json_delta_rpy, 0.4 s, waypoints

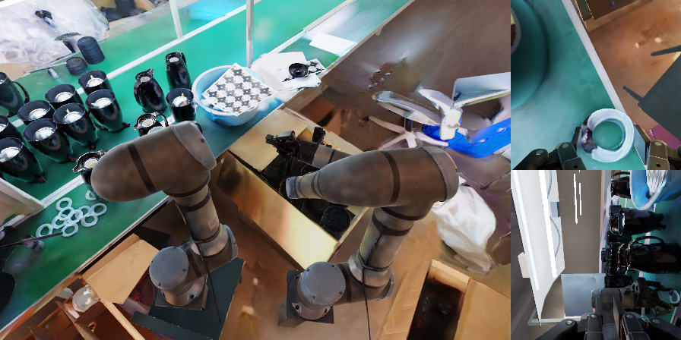R 436 -40 321, 36 93 -5, -1 -5 -100, 16. L 414 351 8, 0 0 -100, -88 -47 0, 60. Camera -191 -29 1045, 56 3 -83, 9 -100 2

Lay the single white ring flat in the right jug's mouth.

{"right": {"position": {"x": 0.2, "y": 0.0, "z": -0.2}, "rotation": {"roll": 0.0, "pitch": 0.1, "yaw": 0.0}}, "left": {"position": {"x": 7.6, "y": -0.9, "z": 80.9}, "rotation": {"roll": 0.1, "pitch": -0.2, "yaw": 2.3}, "grip": 0.57}}
